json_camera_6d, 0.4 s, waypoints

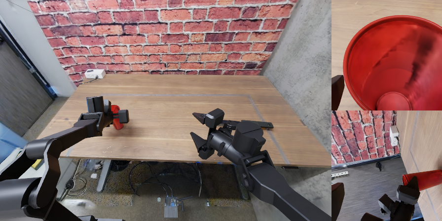R 104 53 506, -60 -43 68, 0 84 54, 86. L -268 22 703, -5 -16 99, 100 -7 4, 86. Camera 637, -1 -69 -73
{"right": {"position": [0.104, 0.053, 0.506], "rotation": [0.800, -0.325, 0.505, 0.005, 0.844, 0.536], "gripper": 0.086}, "left": {"position": [-0.268, 0.022, 0.703], "rotation": [-0.059, -0.986, -0.158, 0.997, -0.066, 0.038], "gripper": 0.086}}

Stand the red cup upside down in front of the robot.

{"right": {"position": [0.104, 0.053, 0.507], "rotation": [0.806, -0.315, 0.502, 0.003, 0.850, 0.527], "gripper": 0.086}, "left": {"position": [-0.269, 0.020, 0.722], "rotation": [-0.058, -0.985, -0.163, 0.997, -0.064, 0.036], "gripper": 0.086}}
